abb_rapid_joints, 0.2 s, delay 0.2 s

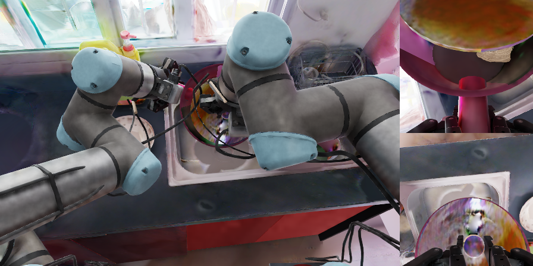R joints 105 -112 118 -116 -96 14, 370 -86 456, 35 0 -94, 0 100 0, 32. L joints 46 -98 129 -163 -85 -101, 489 39 407, 54 -40 -74, -65 37 -67, 37. Camera -7 0 954, 54 -4 -84, -2 -100 3
T_ROB_R: MoveAbsJ [105.3,-112.0,118.4,-116.2,-95.5,14.5], vmax, fine, tool0;
T_ROB_R: g_MoveTo 31.5;
T_ROB_L: MoveAbsJ [45.6,-97.5,129.0,-163.4,-84.8,-101.1], vmax, fine, tool0;
T_ROB_L: g_MoveTo 37.0;

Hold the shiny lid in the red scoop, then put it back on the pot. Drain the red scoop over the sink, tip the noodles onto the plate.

T_ROB_R: MoveAbsJ [105.5,-112.7,118.2,-115.2,-95.6,14.6], vmax, fine, tool0;
T_ROB_R: g_MoveTo 0.0;
T_ROB_L: MoveAbsJ [45.3,-97.8,129.3,-163.4,-84.5,-101.3], vmax, fine, tool0;
T_ROB_L: g_MoveTo 0.0;
